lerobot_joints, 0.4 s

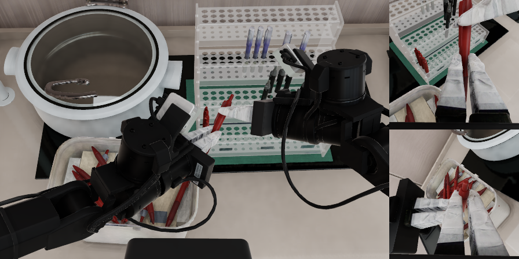R joints 27 96 -93 19 34 26, 360 -61 315, 39 84 -37, 52 -53 -66, 9. L joints -55 100 -82 -3 14 -6, 332 -36 289, 70 -62 -36, -64 -77 9, 8. Camera -1 -4 854, 52 -1 -86, 0 -100 2
{"right_j1.pos": 27.0, "right_j2.pos": 96.1, "right_j3.pos": -93.1, "right_j4.pos": 19.2, "right_j5.pos": 33.6, "right_j6.pos": 25.8, "right_grip.pos": 9, "left_j1.pos": -55.2, "left_j2.pos": 99.8, "left_j3.pos": -81.6, "left_j4.pos": -2.6, "left_j5.pos": 13.6, "left_j6.pos": -5.9, "left_grip.pos": 8}

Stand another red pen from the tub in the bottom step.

{"right_j1.pos": 27.0, "right_j2.pos": 95.9, "right_j3.pos": -93.1, "right_j4.pos": 18.8, "right_j5.pos": 33.0, "right_j6.pos": 25.8, "right_grip.pos": 0, "left_j1.pos": -55.2, "left_j2.pos": 99.8, "left_j3.pos": -81.5, "left_j4.pos": -2.5, "left_j5.pos": 13.6, "left_j6.pos": -5.9, "left_grip.pos": 23}
